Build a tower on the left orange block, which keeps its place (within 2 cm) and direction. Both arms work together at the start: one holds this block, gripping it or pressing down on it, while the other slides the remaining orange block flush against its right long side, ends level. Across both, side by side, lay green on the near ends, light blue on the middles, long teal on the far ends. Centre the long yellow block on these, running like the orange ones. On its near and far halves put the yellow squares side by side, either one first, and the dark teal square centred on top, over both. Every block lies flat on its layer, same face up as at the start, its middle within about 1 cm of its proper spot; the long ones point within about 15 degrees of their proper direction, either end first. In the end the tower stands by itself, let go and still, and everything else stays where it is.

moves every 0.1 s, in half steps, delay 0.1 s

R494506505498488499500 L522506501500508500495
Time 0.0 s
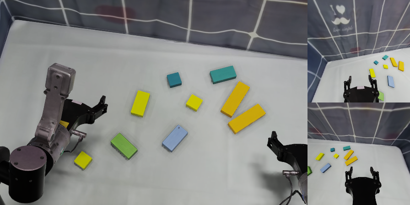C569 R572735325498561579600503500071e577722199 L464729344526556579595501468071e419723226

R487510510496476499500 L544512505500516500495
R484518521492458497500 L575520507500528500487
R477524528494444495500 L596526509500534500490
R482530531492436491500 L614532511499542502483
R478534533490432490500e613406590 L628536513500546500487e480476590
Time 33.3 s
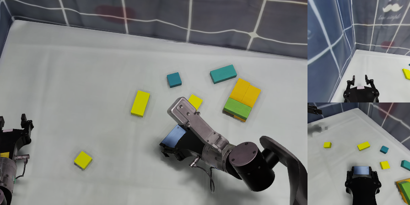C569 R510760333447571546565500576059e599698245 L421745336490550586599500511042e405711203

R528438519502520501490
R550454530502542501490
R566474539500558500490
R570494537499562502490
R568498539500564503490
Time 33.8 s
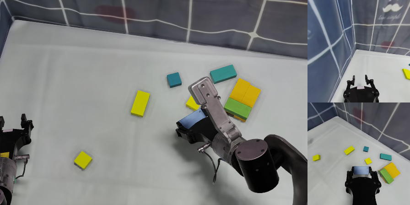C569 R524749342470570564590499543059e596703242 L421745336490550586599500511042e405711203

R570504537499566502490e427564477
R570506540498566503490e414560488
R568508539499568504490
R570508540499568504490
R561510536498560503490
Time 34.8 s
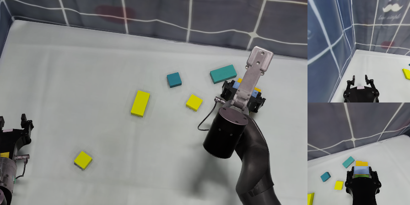C569 R553753358532570563589500455059e567715246 L421745336490550586599500511042e405711203

hold
R501504498
R502504497
R501504498
hold
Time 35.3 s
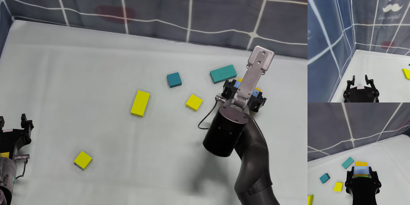C569 R553754359533570563589500454059e566716246 L421745336490550586599500511042e405711203

hold
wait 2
R502512501
R503522500
R502526497
R501524496
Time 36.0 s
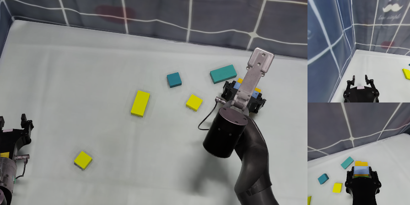C569 R554757359533570563588501453059e566716245 L421745336490550586599500511042e405711203

R499516494
R498512493
R498504496498498499514
R500502497498498499512
R500500500500500500509
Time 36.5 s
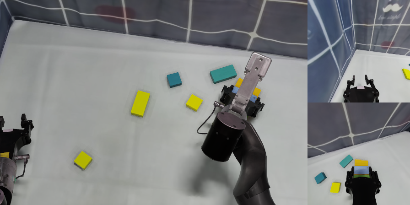C569 R553759358533571563589500454068e566716244 L421745336490550586599500511042e405711203

R500498500
hold
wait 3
R500482500
R500466500
R495456514502486501500
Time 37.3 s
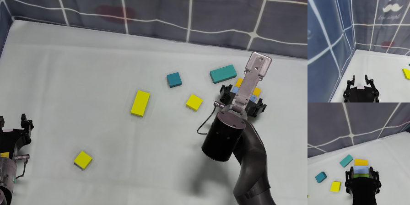C569 R553757357533571563589499454069e567716245 L421745336490550586599500511042e405711203

R488458523502472501500
R485472536501458498500
R475488546501446498500
R481498548501440498500
R485502549502440497500
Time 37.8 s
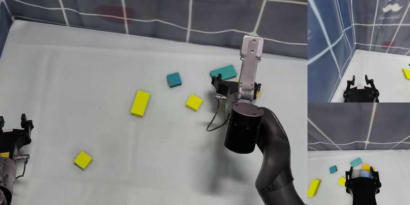C569 R546752365506571570599502489069e576711248 L421745336490550586599500511042e405711203

R491506546501448496500
R492510541501452496500
R496516532501466496500
R506524522501482496500
R500516510500492500500
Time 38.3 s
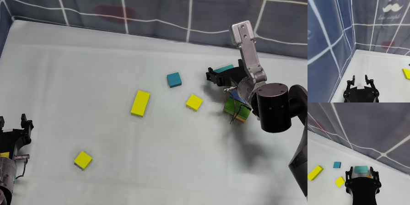C569 R542755374478570567595500531069e587699256 L421745336490550586599500511042e405711203

R499504504
R498498503
hold
hold
R496512502
R496526502
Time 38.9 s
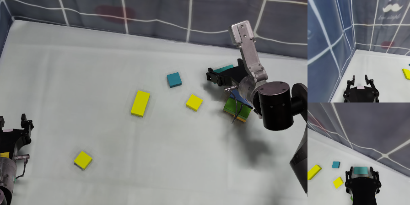C569 R542757375476570567594500533069e586698258 L421745336490550586599500511042e405711203

R497532500
R498532499
R498520499
R500512497
R498504499500500500480
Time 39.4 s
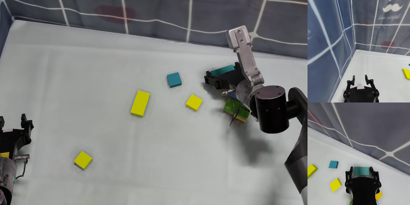C569 R541762375476570567594500533069e584698258 L421745336490550586599500511042e405711203

R500504497500500500480
R500502500500500500487
R501502498498500499491
R501502498498500499491
R501502498500500500491
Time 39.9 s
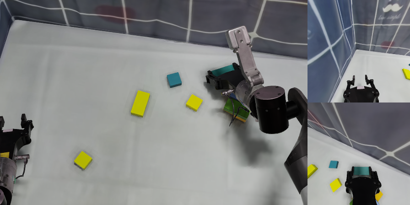C569 R541763375476570567594500533059e584699258 L421745336490550586599500511042e405711203

hold
hold
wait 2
R500484500
R500466500
R507444500503510500490
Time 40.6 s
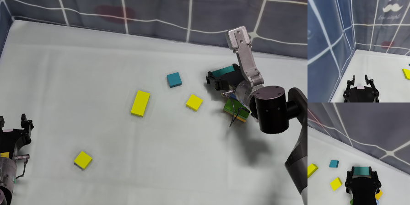C569 R541761374477571566594500533059e584700257 L421745336490550586599500511042e405711203

R514430498503520500490
R522448487502538501490
R533468482503556502490
R529490474501562506490
R528498473501562506490
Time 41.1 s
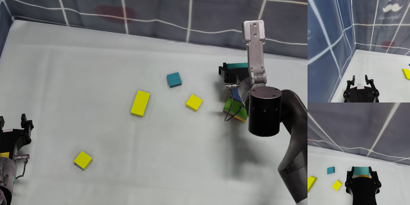C569 R550751372502570571600498499059e582705253 L421745336490550586599500511042e405711203

R525502476501556506490
R521508478501550506490e431524495
R516516485500536503490e448514499
R507524490499524502490
R505514496499512502490
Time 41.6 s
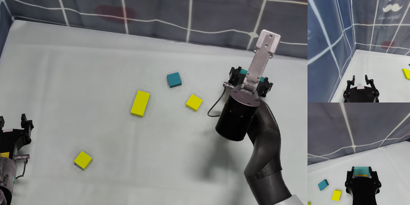C569 R558753367531570564590499457059e567712251 L421745336490550586599500511042e405711203

hold
R499496502
R499496502
R499496502
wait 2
R499508502
R499520502
R498526499
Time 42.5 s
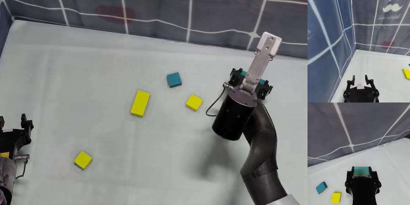C569 R558755366532571563589501454059e565712251 L421745336490550586599500511042e405711203

R498524496
R498518493
R496514492
R498508496501500498514
R498502499501500498512
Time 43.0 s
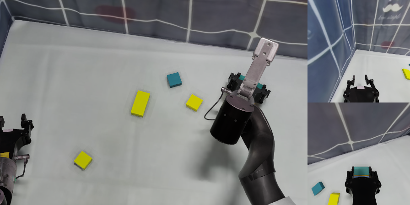C569 R558759366533570563588500453061e565713250 L421745336490550586599500511042e405711203

R498502499500500500509e510496503
Re512496504
R504498501
hold
hold
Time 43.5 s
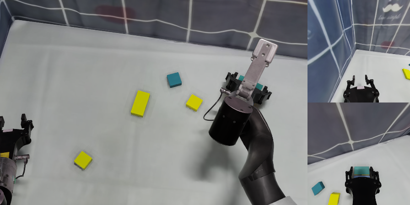C569 R557759365533570563588500453069e566712251 L421745336490550586599500511042e405711203

hold
hold
hold
hold
hold
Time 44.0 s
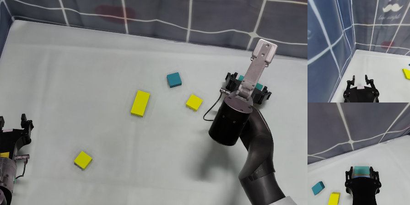C569 R557759365533570563588500453069e567712251 L421745336490550586599500511042e405711203

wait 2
R500482500
R500462500
R476452499500480500500
R451456495500462500500
R428478489502446501500
R411494485502434501500
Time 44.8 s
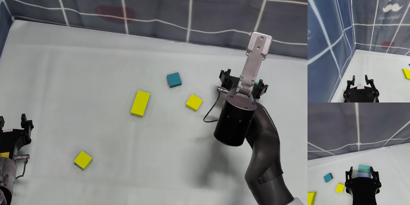C569 R550750365520571568596500471069e571711250 L421745336490550586599500511042e405711203

R409504481500430497500
R410502483501430496500
R411500485501430498500
R414502485501430498500
R417502487501432496500
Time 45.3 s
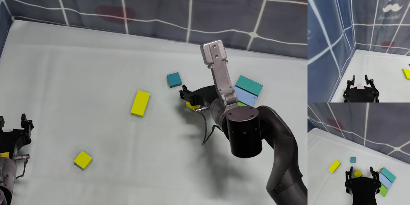C569 R523751360474570566594502535069e585704251 L421745336490550586599500511042e405711203

R417502487501432496500
R414500491502432497500
R414502491502432497500e461450561
R417506490502436497500
R424510491501444498500
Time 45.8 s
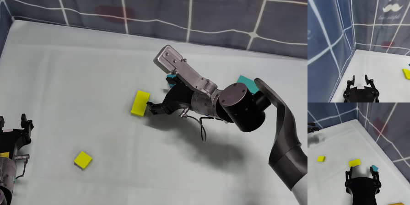C569 R498752355438570535549500587069e582690265 L421745336490550586599500511042e405711203

R448520496500460497500
R466528499500476497500
R486520499500490497500
R496508499
hold
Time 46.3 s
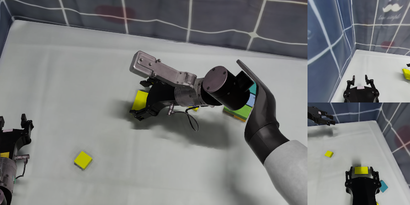C569 R490756354433571522530500595069e570686272 L421745336490550586599500511042e405711203

hold
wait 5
R497514500
R494528501500502500500
R497534498
R500530497
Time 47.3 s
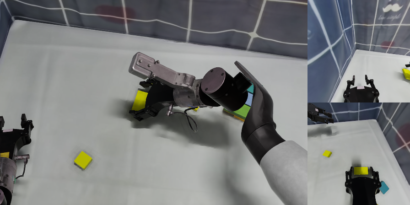C569 R489759354433571522530500595069e568687272 L421745336490550586599500511042e405711203

R501520498
R498512499
R498506499499500502480
R498502499500500500480
R500502497500500500487
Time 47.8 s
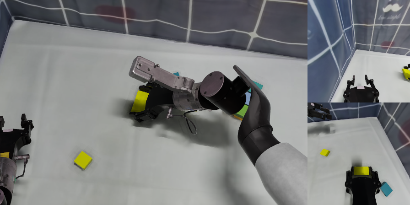C569 R489763354433571522531500595061e566688272 L421745336490550586599500511042e405711203

R500500497500500500491
R503502500500500500491
R502500501500500500491
hold
hold
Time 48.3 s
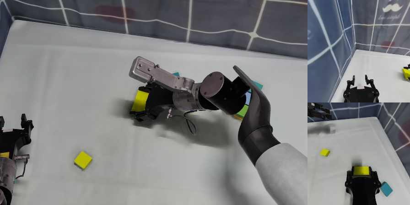C569 R489763354433571522531500595059e568688272 L421745336490550586599500511042e405711203

hold
R500482500
R500462500
R516438505
R535428506502504501490
R581444509502508501490
R617462508503508502490
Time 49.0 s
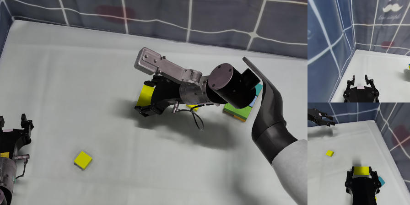C569 R496751354433571523533500595059e578685270 L421745336490550586599500511042e405711203

R643484510502512501490
R643492510500512500490
R640496508500512500490
R640496510502512501490
R630502507502510501490e538502469
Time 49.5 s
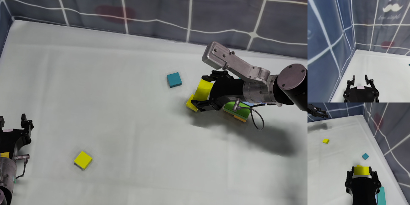C569 R529749356436571529541500591059e594682263 L421745336490550586599500511042e405711203

R622508507500510500490e526506475
R584516505499508502490
R555522507500506500490
R522516501
R506506499
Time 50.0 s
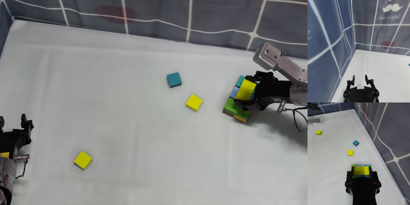C569 R552753357438571533547500588059e599683259 L421745336490550586599500511042e405711203

hold
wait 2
R497508500
R496518499
R496518499
R498514499
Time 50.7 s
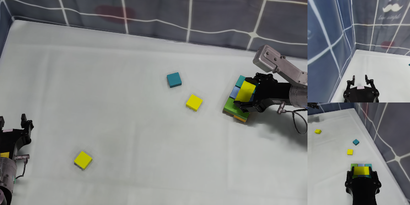C569 R551755357437571533546500589059e598684259 L421745336490550586599500511042e405711203

R500506500500500500514
R500502500500500500512
R500500500500500500509
hold
hold
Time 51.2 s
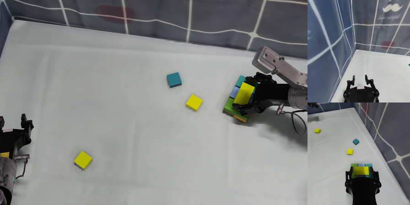C569 R551755357437570533546500589069e598684259 L421745336490550586599500511042e405711203

hold
R500484500
R500466500
R479456502500502497496
R454456501500504497500
R412476497498504496486
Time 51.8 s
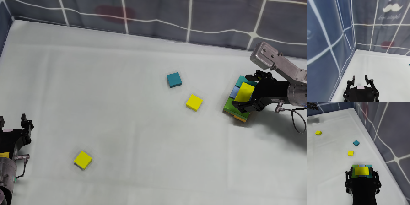C569 R548750357439572533548500588068e599683259 L421745336490550586599500511042e405711203

R391496495498508493488
R384514491496504495485
R397526490498502496491
R438536496497502498493
R462538494
